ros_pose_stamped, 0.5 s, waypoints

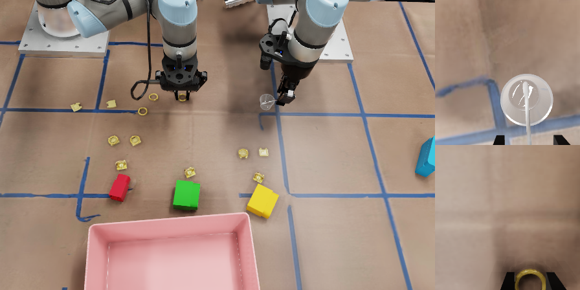R 265 -21 15, 0 0 -100, 1 -100 0, 24. L 293 244 52, -1 -8 -100, -98 19 0, 36. Camera 866 16 804, -49 6 -87, 2 100 6
right_pose: {position: {x: 0.2648, y: -0.0207, z: 0.0148}, orientation: {x: -1.000, y: -0.003, z: 0.001, w: 0.001}}
right_gripper: {position: 0.0239}
left_pose: {position: {x: 0.2929, y: 0.2435, z: 0.0523}, orientation: {x: 0.637, y: -0.770, z: 0.026, w: 0.029}}
left_gripper: {position: 0.0355}

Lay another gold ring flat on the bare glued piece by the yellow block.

right_pose: {position: {x: 0.2650, y: -0.0202, z: 0.0373}, orientation: {x: -1.000, y: -0.003, z: 0.001, w: 0.001}}
right_gripper: {position: 0.0148}
left_pose: {position: {x: 0.2948, y: 0.2558, z: 0.0852}, orientation: {x: 0.637, y: -0.770, z: 0.025, w: 0.029}}
